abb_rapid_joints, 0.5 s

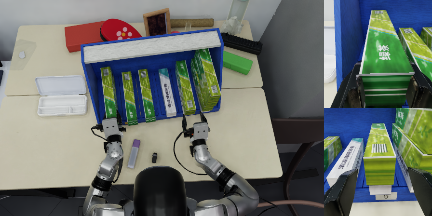R joints -23 -51 42 -15 51 -7 -36, 361 -134 113, 99 13 -5, 13 -99 0, 60. L joints -20 26 -13 -20 -33 28 34, 378 171 116, 98 16 -13, 16 -99 -1, 34. Camera -12 6 1035, 40 -3 -91, -3 -100 1
T_ROB_R: MoveAbsJ [-23.2,-50.7,42.0,-14.6,51.0,-7.4,-36.2], vmax, fine, tool0;
T_ROB_R: g_MoveTo 59.7;
T_ROB_L: MoveAbsJ [-19.9,26.2,-13.0,-19.6,-32.8,27.6,34.5], vmax, fine, tool0;
T_ROB_L: g_MoveTo 33.9;

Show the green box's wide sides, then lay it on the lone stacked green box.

T_ROB_R: MoveAbsJ [-14.5,-64.3,39.1,-16.3,47.7,-21.5,-15.0], vmax, fine, tool0;
T_ROB_R: g_MoveTo 59.6;
T_ROB_L: MoveAbsJ [-8.4,41.3,-7.2,-36.0,-35.7,26.6,22.7], vmax, fine, tool0;
T_ROB_L: g_MoveTo 23.4;
